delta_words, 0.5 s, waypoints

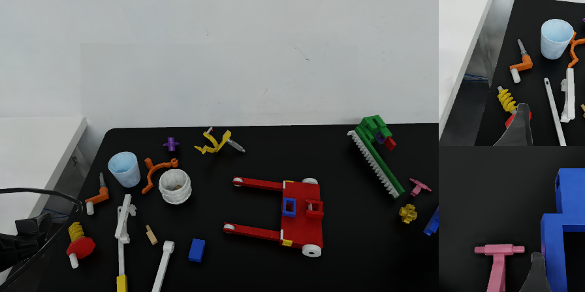R 547 555 349, 31 84 45, 65 17 -74, 56. L -300 345 178, -11 61 78, 99 0 14, 69. Camera 635, -3 73 68, 100 4 0

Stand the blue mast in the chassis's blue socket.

R left 142 up 57 away 16 tipaway 1 cw 22 tipleft 32 close 41 L right 0 tipaway 0 open 1
